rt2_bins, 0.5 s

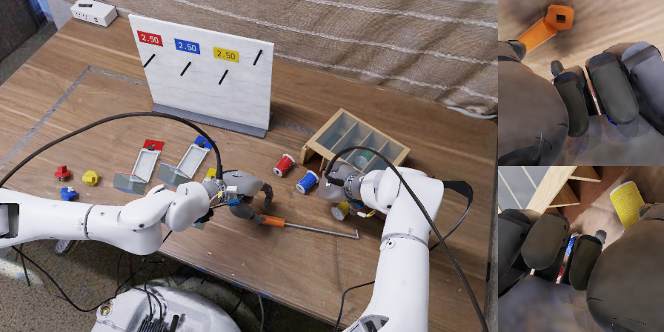R 582 -393 57, 25 -29 -92, -50 -86 14, 47, tips -17 -138 238, -14 -190 237, 4 -138 136, 28 -137 128, 37 -151 114. L 495 -221 50, -8 -35 -93, 99 9 -12, 33, tips -55 147 221, -53 188 222, -24 140 125, -1 144 121, 16 150 113. Camera 84 -330 901, 52 18 -84, 33 -94 0

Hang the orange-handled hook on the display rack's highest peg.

0 133 119 123 131 135 141 121 128 128 128 128 128 128 128 128 128 128 128 128 128 128 128 128 128 128 128 128 128 170 128 128 128 128 128 128 128 128 128 128 128 128 128 128 128
